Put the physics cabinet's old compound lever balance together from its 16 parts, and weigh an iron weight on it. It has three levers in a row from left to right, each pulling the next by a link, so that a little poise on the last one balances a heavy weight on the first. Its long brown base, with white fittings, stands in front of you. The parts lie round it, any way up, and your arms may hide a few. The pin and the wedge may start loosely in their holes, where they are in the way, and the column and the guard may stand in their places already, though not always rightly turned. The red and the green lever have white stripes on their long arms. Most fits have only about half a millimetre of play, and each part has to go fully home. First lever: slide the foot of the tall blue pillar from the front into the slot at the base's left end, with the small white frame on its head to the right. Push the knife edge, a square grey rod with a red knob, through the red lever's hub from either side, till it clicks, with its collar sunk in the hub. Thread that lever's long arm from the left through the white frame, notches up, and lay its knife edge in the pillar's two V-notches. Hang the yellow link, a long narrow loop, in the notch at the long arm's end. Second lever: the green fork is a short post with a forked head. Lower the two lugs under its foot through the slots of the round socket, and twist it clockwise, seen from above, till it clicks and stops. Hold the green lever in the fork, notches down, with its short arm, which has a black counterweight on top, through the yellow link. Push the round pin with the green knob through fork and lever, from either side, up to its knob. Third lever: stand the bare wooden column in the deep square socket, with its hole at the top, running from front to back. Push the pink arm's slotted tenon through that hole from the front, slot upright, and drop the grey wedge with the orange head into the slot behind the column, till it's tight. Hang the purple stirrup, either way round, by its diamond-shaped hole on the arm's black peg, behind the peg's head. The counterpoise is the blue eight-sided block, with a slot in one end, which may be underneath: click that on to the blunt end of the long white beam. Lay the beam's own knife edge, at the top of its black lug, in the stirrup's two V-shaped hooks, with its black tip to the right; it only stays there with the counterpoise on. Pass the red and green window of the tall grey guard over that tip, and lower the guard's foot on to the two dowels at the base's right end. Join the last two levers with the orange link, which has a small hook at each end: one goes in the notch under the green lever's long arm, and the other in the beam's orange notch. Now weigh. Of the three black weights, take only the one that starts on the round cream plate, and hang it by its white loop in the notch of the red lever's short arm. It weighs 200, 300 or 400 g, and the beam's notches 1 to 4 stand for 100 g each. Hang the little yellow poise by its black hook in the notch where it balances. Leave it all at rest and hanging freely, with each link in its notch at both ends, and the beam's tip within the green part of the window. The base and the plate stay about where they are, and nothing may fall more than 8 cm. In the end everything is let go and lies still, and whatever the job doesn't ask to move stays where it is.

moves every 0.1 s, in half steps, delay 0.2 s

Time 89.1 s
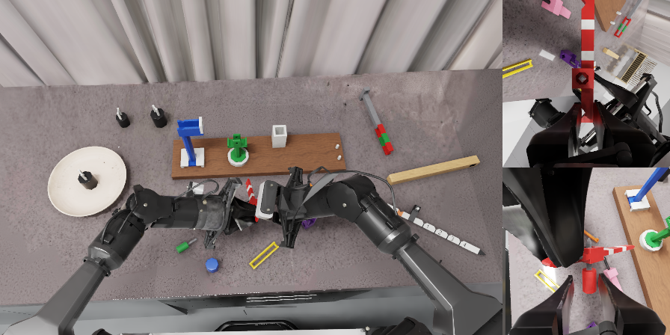C563 R508677316446583516516492598028 L505665310585550515535424555014

R537440491
R525456493
R515472496
R506484501
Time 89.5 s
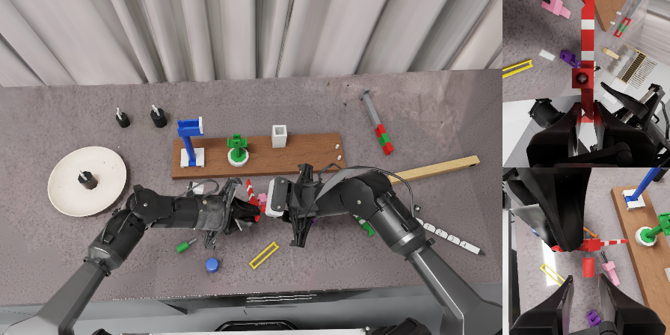C563 R512671314446583516516492598028 L505665310585550515535424555014

R504488505
R504486505
R502488503
R501492502
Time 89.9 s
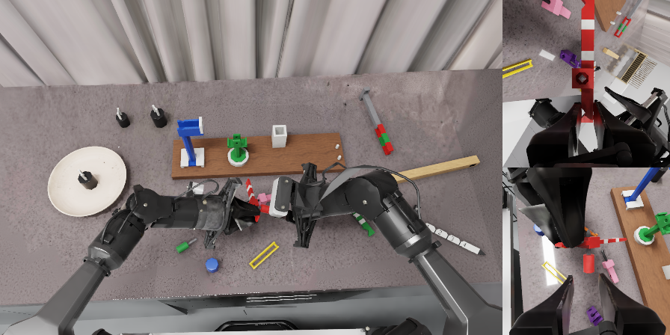C563 R514669314446583516516491598028 L505665310585550515535424555014

hold
hold
hold
hold
